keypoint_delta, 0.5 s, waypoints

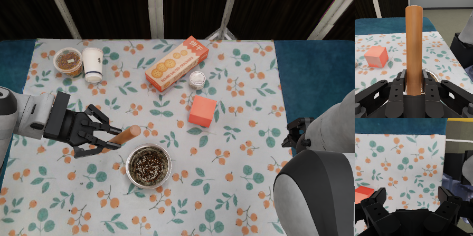R 236 522 100, 1 100 -2, 3 -2 -100, 85. L -143 635 190, 86 49 -11, -12 -1 -99, 24. Camera 831, 2 93 36, 100 -2 0

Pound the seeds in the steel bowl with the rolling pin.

L466487500449568535441568487
